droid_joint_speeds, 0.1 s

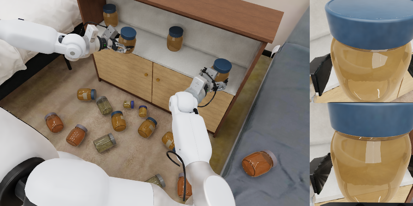R joints -9 37 -35 91 76 1 45, 743 -339 515, 97 -18 -18, -19 -98 -3, 86. L joints -36 -42 87 -99 -93 1 -30, 707 134 521, 89 -28 -37, -36 -92 -17, 86. Camera 6 -415 1171, 53 29 -80, 51 -86 3

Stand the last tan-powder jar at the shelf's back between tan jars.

[0.17, 0.30, -0.04, -0.56, -0.07, -0.04, -0.17, 0.35, 0.28, -0.29, -0.17, 0.54, -0.15, -0.34, 0.28, 0.34]
